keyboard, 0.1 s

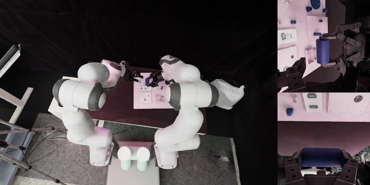R 98 1034 646, -75 66 0, 1 1 -100, 56. L 22 989 646, 82 57 1, 57 -82 -2, 58. Camera 1209, 2 88 47, 100 -2 0

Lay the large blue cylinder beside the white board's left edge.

R> a3 r1 w1 j1 x40
